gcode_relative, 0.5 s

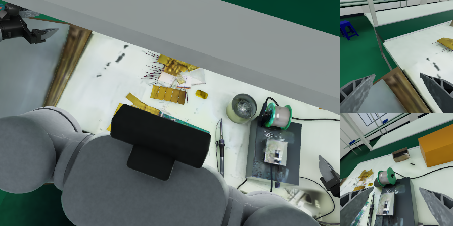R 203 -394 214, 77 40 -51, 18 -89 -43, 82. L 352 518 145, 73 -36 -58, -46 -89 -2, 83. Camera 25 -25 834, 25 9 -96, 34 -94 0

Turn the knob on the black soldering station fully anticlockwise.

T1 G91 G1 X-97.3 Y21.6 Z-82.5 A41.5 B12.2 C-26.3 S82.1
